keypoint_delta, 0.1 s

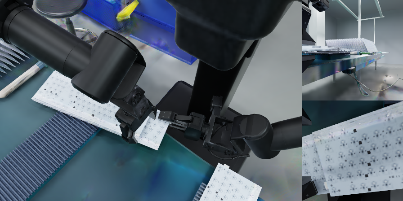R -24 654 322, 20 98 2, 60 -14 79, 80. L 39 691 375, -95 -1 31, -1 100 0, 17. Camera 706, 0 84 54, 100 0 0

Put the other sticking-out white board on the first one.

R500500500497501496503499504 L501501500499507501499498501
